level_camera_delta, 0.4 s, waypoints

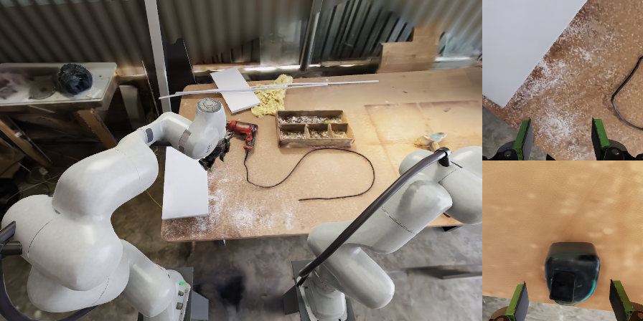R 907 1070 432, -2 100 -2, 97 2 23, 81. L -123 848 538, -6 100 5, 69 0 72, 60. Camera 1112, -2 84 55, 100 3 0

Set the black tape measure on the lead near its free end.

R503523500502499499499 L500500500500500500499
